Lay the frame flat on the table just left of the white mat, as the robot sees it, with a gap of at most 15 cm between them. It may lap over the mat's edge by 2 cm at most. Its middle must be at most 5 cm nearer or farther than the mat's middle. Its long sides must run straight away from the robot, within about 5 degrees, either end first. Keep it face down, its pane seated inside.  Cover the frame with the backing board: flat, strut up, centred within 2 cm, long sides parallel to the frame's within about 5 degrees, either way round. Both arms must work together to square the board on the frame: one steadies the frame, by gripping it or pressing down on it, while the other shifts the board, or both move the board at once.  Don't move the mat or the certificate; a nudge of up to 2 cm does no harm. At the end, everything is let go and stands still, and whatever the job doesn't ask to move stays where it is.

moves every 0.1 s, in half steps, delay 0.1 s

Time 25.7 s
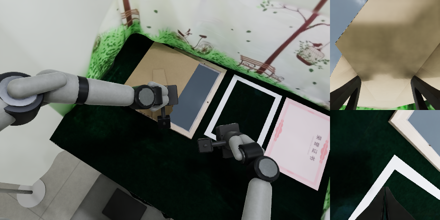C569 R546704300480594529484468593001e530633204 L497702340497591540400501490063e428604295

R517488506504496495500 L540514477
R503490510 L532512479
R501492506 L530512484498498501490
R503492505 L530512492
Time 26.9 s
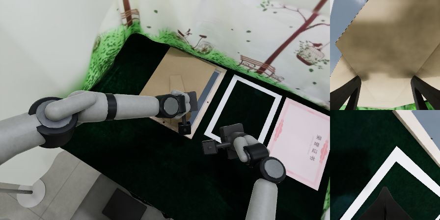C569 R549703300482593531481466592000e530633205 L513706335497592540401501490063e442613286

L508506493
L505504492
L500504493
L500504496
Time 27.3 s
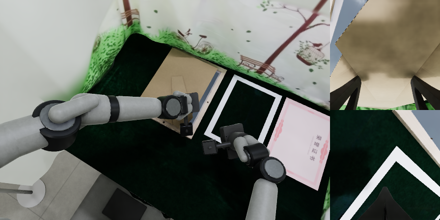C569 R549703300482593531481466592000e530633205 L514706335497592540401501490063e444613285

L500504496
L500504496
hold
hold
hold
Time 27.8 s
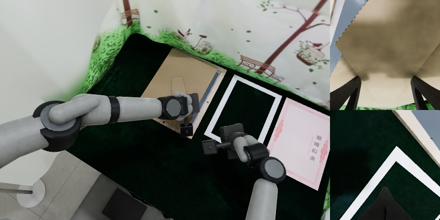C569 R549703300482593531481466592000e530633205 L514707334496592540401501489063e444614285

hold
L502504499
L506510499
L509512495
L508514493
L506516494
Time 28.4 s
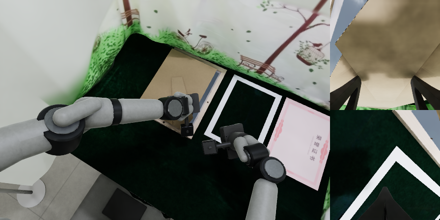C569 R549703300482593531481466592000e530633205 L514708335495592540401500489063e445615283

L503512498
L501512497
L505514497
L503514498
